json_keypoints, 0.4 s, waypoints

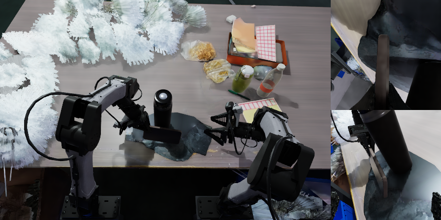R 266 -195 163, 33 90 -30, 80 -43 -41, 94. L 289 46 73, -36 -56 -75, 92 -9 -38, 10. Camera -89 -4 840, 53 -2 -85, 0 -100 3
{"right": {"points": [226.8, -302.5, 198.6, 220.0, -170.4, 186.2, 311.7, -219.3, 139.3]}, "left": {"points": [332.1, 112.6, 162.7, 302.2, 44.3, 67.5, 274.8, 46.8, 78.9]}}

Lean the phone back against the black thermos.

{"right": {"points": [226.7, -302.6, 198.4, 219.6, -170.6, 185.1, 311.3, -219.5, 138.6]}, "left": {"points": [340.9, 118.6, 154.2, 294.6, 42.5, 73.1, 278.4, 42.6, 84.7]}}
